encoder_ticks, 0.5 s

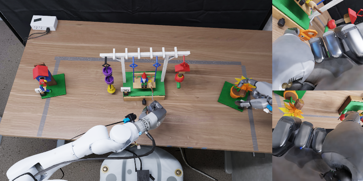R joints -81 -38 44 -125 -9 -2 58, 438 -363 278, 12 52 -85, -95 30 5, 66, tips -54 -127 238, -52 -205 238, -20 -146 137, 1 -146 132, 19 -154 122. L joints 42 45 52 -140 124 -38 -26, 429 -27 135, 85 15 -50, 18 -98 1, 30, tips -35 150 232, -35 192 234, -8 146 136, 12 148 130, 31 153 121. Camera 26 25 1133, 43 2 -90, 5 -100 0
1126,1613,2552,630,1946,2027,2705,66,-54,-127,238,-52,-205,238,-20,-146,137,1,-146,132,19,-154,122,2528,2565,2637,457,3456,1615,1751,30,-35,150,232,-35,192,234,-8,146,136,12,148,130,31,153,121

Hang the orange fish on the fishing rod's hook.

1126,1613,2552,630,1946,2027,2705,67,-54,-128,238,-52,-204,238,-20,-146,137,1,-146,132,19,-154,122,2548,2594,2633,481,3489,1699,1818,0,-35,150,232,-35,192,234,-8,146,136,12,148,131,31,153,121
